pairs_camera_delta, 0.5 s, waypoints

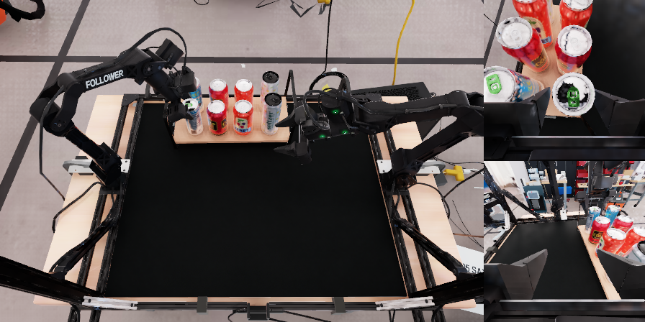R 101 -68 904, -90 16 41, 8 -86 51, 79. L -162 -168 1037, 50 42 76, 8 85 -52, 64. Camera 963, 0 -51 -86

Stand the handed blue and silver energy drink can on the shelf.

R: position x=+0 y=+0 z=+0 rotation rx=+0.1 ry=-0.1 rz=+0.0 grip=+1 | L: position x=-16 y=-12 z=-22 rotation rx=-0.1 ry=-0.1 rz=+0.0 grip=+3
